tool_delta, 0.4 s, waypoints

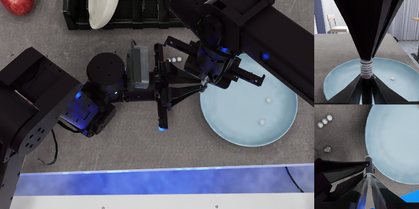R 104 718 276, -1 100 1, 90 1 -44, 6. L 98 757 278, 100 0 6, 6 0 -100, 12. Camera 845, 2 95 30, 100 -2 0

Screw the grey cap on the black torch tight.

R500501500500499499512 L501501500499500500488
